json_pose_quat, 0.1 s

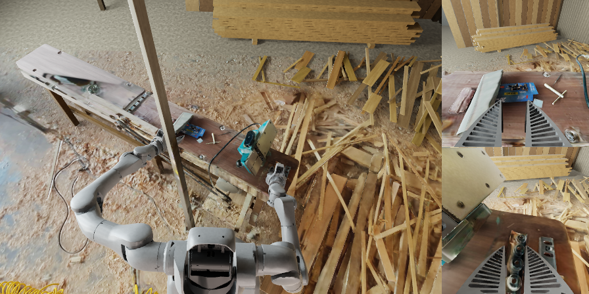R 575 -342 24, 76 -19 -62, -23 -97 1, 32. L 726 220 119, 76 -39 -53, -46 -89 0, 41. Camera -161 -19 1346, 55 0 -83, 2 -100 2
{"right": {"position": [0.575, -0.342, 0.024], "rotation": [0.054, 0.894, -0.104, 0.432], "gripper": 0.032}, "left": {"position": [0.726, 0.220, 0.119], "rotation": [0.115, 0.849, -0.207, 0.473], "gripper": 0.041}}

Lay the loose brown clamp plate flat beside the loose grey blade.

{"right": {"position": [0.577, -0.342, 0.022], "rotation": [0.054, 0.893, -0.105, 0.434], "gripper": 0.000}, "left": {"gripper": 0.042}}
